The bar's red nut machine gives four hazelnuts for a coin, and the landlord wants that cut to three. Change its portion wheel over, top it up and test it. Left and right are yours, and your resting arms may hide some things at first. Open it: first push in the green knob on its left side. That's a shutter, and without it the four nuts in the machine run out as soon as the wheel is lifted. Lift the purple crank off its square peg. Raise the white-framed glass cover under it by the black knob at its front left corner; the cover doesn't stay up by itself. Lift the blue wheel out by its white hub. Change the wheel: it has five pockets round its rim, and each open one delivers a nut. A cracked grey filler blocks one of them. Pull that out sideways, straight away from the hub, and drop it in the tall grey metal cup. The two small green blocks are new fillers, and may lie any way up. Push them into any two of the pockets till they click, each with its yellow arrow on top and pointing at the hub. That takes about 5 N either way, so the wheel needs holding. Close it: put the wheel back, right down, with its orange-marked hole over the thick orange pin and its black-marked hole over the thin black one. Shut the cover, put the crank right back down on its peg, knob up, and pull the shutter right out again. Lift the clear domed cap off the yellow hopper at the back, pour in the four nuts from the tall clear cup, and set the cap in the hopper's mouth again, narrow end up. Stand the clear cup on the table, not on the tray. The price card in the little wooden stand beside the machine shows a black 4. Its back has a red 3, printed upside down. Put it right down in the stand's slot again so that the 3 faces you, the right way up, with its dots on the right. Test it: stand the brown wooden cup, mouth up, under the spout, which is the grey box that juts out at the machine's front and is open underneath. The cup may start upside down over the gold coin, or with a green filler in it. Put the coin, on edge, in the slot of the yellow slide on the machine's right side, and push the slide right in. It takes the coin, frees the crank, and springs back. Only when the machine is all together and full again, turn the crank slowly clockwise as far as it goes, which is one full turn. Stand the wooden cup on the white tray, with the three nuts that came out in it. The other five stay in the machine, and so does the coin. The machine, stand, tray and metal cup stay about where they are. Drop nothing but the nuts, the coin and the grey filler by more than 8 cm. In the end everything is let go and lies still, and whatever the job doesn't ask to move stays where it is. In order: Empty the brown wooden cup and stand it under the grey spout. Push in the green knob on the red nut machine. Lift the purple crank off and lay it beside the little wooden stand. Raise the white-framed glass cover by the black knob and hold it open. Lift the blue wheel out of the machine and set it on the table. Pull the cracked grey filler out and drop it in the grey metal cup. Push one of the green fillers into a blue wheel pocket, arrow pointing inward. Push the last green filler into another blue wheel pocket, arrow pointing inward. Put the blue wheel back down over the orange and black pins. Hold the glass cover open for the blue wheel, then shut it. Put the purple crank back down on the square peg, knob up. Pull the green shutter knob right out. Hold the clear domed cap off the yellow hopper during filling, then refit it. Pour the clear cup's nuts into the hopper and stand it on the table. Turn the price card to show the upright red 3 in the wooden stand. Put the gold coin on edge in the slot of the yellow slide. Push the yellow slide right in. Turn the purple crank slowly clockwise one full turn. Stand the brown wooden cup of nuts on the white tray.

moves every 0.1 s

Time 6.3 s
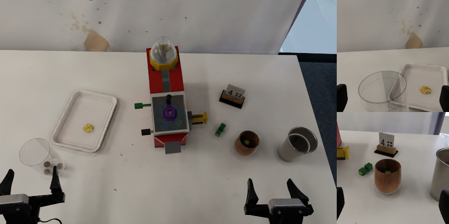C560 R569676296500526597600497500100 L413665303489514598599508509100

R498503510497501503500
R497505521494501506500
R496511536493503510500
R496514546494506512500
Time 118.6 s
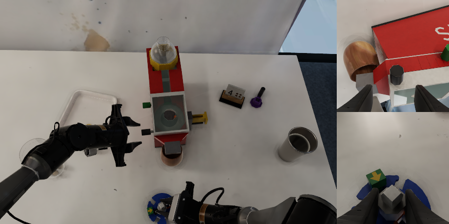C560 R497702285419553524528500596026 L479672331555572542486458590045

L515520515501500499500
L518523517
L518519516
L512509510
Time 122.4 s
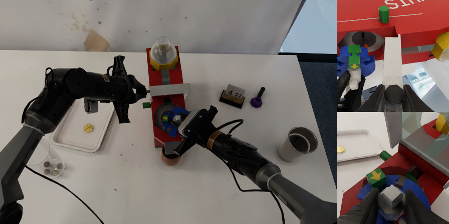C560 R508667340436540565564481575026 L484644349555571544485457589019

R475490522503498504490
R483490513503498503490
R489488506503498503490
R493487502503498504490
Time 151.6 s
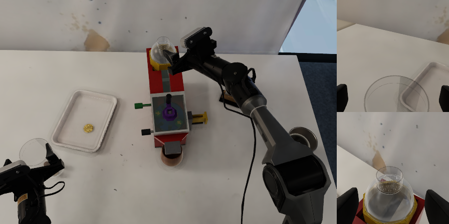C560 R507640386438528574576500564069 L405668315463529588591493540099

hold
hold
hold
R492505507 L500513503497499499500
R484509514 L499525505495498498500
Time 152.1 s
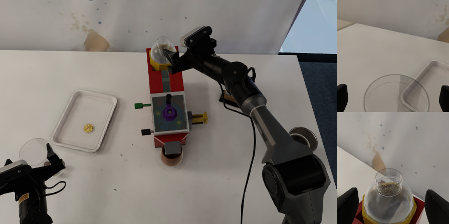C560 R506640387438527574576499565069 L405670315462530587591495541099

R477514520 L499534506494497497500
R474518522498499500500 L501538507493497495500
R478516520 L501535507494497495500
R484513518 L500533507495497495500
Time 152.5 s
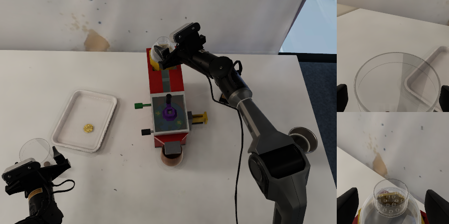C560 R499644394437528573575499566069 L405681317459538583589496546099

R490509510 L498529507496497496500
R494507505 L497527508497497496500
R495505501 L497524507497498496500
R496505500 L496522507498498496500
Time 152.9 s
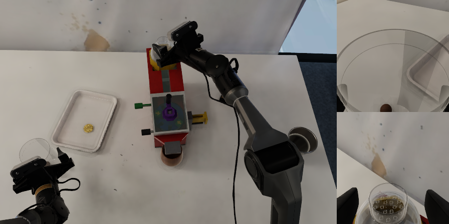C560 R498644396437528573576499565069 L404690320457543579587497549099

R496505500 L497514504499498497500
R496506500 L498507501
R497505500 L498501500
R499503501 L497499500
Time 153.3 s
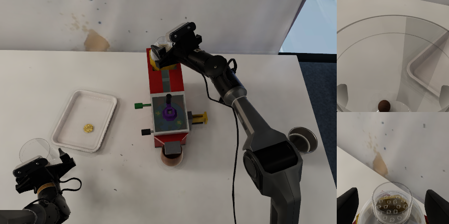C560 R497645396437528572575500566069 L404693320458545579587496549099

L498499500
L498499500
L498499500
hold
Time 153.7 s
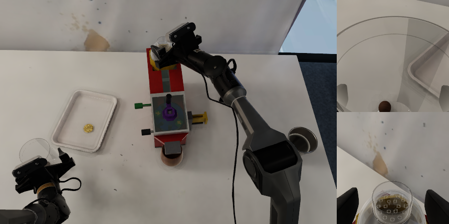C560 R497646396437528572576500566069 L404693320457545578586495550099

hold
hold
hold
R500500500500500500463 L500500500500500500471
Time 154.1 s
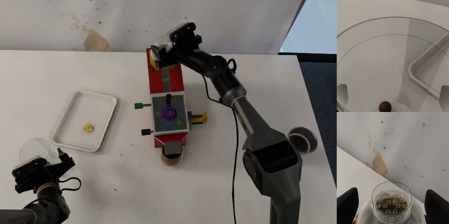C560 R497646396437528573576500565062 L403693320457545578586495550093

R500500500500500500463 L500500500500500500471
R500500500500500500477 L500500500500500500484
R500500500500500500494 L500500500500500500486
R500500500500500500494 L500500500500500500486
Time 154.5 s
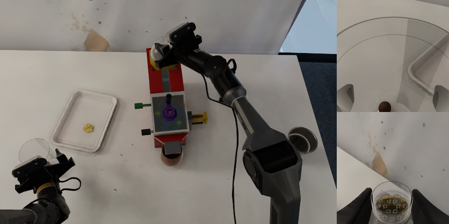C560 R497646396437528573576500565039 L403693320457545578586495550085

R500500500500500500494 L500500500500500500486
R500489500500500500504 L500484500
R500479500 L500467500
R503474499 L504457506499503502490
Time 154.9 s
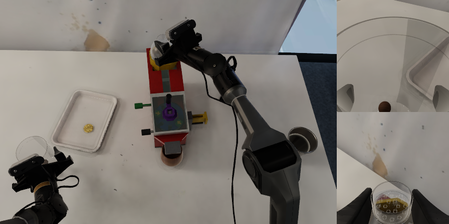C560 R497644396437529573576501565039 L404689320458544579587494550085

R507472498 L508456512498505503490
R519481498 L518466526498512504490
R533489498 L526474538498517506490
R552491500 L537479554498523507490
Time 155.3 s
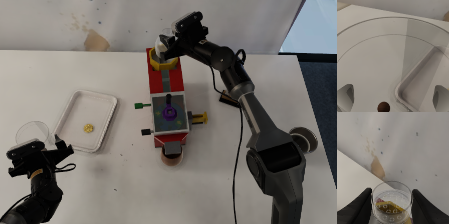C560 R503638396438529573576500565039 L408677328464544582592500540085

R563491500 L544478565498528510490
R562492499 L549477572498531511490
R556493497 L550477573498532512490
R540494495 L550477572497532513490
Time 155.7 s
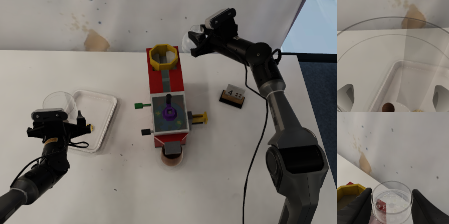C560 R524636398439529574577500564039 L423671351487544589599511509085

R528495494 L549477570497531513490
R514496494 L549476569497530514490
R505496494 L549476568498530515490
R500497495 L549476566498528517490
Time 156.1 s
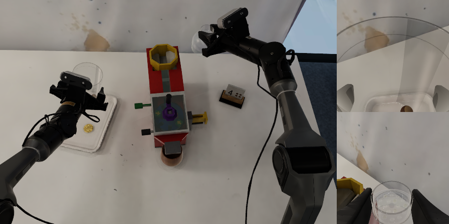C560 R530635397438529573577500564039 L439666375510547588593526475085

R499497495 L549476565498526518490
R499496495 L549476563498523520490
R499496495 L551476561499521521490
R500497496 L548477552500516521490
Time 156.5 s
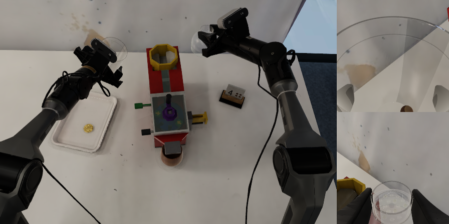C560 R529635396437528573576500565039 L454661397521553582576544452085

R500498498 L546478545502513519490
L537480529503508520490
L528480517505505522490
L518481505506502520490
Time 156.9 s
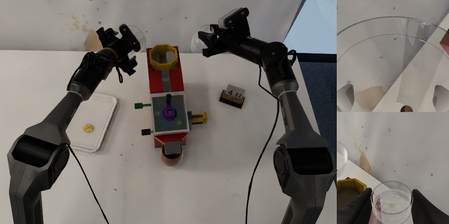C560 R529634396437528572576501566039 L464659407518556581561559446085

L512480500506500517490
L507482498505500510490
L505484498504500505490
L504485499503500501490
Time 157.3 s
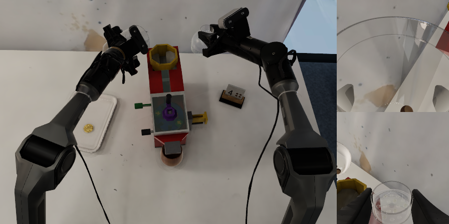C560 R529634396437528572576501566039 L466657408510555583550569448085

L504486498
L505486498
L505486498
L504487498
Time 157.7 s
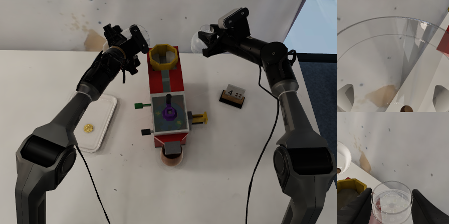C560 R529634396437528572576501566039 L467656408510555583550570449085

L503490499
L501492499
L500494499
L499496499
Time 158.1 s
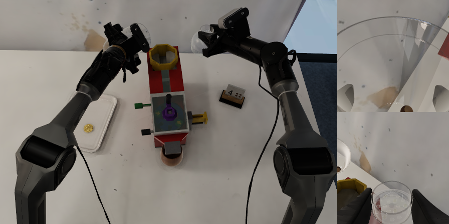C560 R529634396437528572576501566039 L467655408510554584550570449085

L499498500
hold
hold
hold
L502497499502500507490
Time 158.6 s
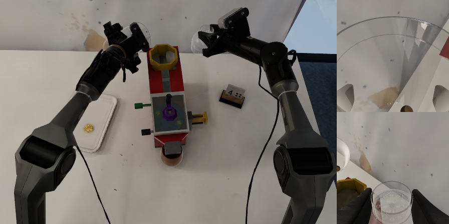C560 R529634396437528572576501566039 L467654408510553584550571450085

L504493498503499515490
L506490497505498521490
L508489497505498523490
L507493498505498523490
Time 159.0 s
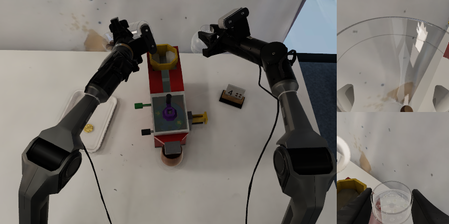C560 R529634396437528572576501566039 L470648406499548588534583455085

L505497498504498523490
L504499499504498523490
L503499499504498523490
L503499500504498520490
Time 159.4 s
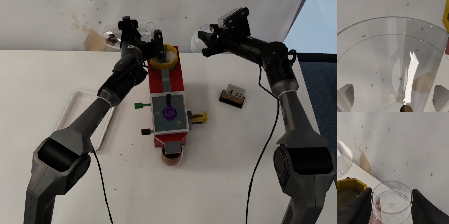C560 R529634396437528572576501566039 L472645406489542590516590460085

L503499500503498518490
L502499500502498515490
L501500500502499514490
L501500500502499514490
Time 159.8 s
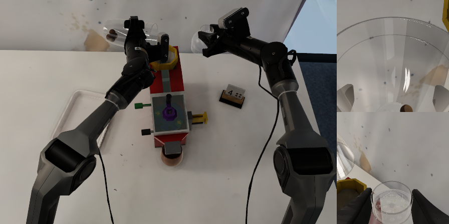C560 R529634396437528572576501566039 L474643405482534592500594465085

L501500500502499514490
L501501499501498514490
L502500499501498513490
L502499499502498513490
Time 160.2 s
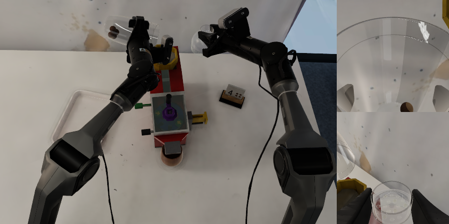C560 R529634396437528572576501566039 L475641405478529593489594468085

L503499499502498514490
L503500499502498514490
L503500499502498514490
L503500499502498514490
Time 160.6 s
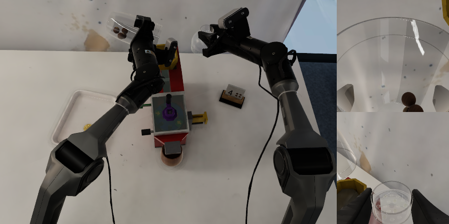C560 R529634396437528572576501566039 L477639405476523594479593471085

L503500499502498514490
L504499499502498516490
L506498498503498518490
L507498498503498518490
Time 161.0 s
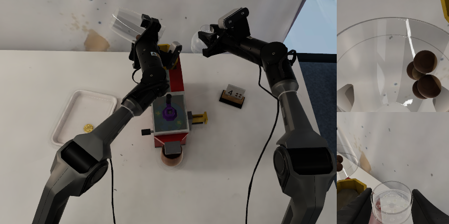C560 R529634396437528572576501566039 L480637404474515595463590476085

L507498497503498518490
L503500498502497513490
L500502499501497508490
L497504500500497504490
